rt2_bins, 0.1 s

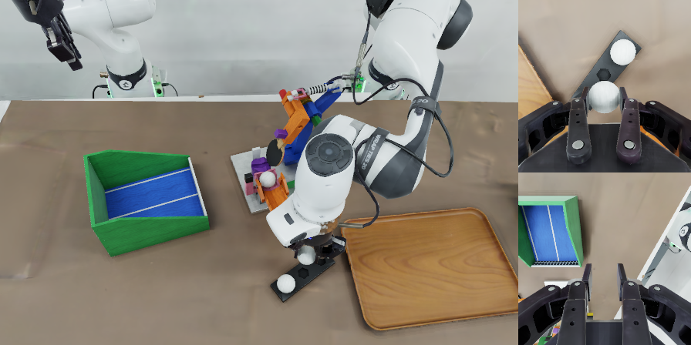R 349 -394 340, -4 13 -99, -96 -29 0, 29. L 676 83 92, 2 2 -100, -31 -95 -3, 39. Camera 1030 -45 896, -58 3 -82, 2 100 2

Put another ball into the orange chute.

0 128 128 128 128 128 128 172 112 121 139 128 128 145 254
